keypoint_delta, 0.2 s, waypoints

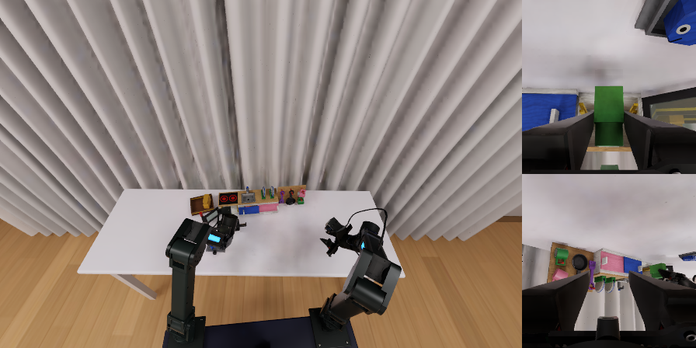R 278 863 426, -53 66 53, -71 0 -70, 42. L -165 957 553, -9 66 75, -99 0 -12, 29. Camera 1016, 0 73 68, 100 0 0

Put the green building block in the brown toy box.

R501500500501500504495500496 L485438501523526478497522478
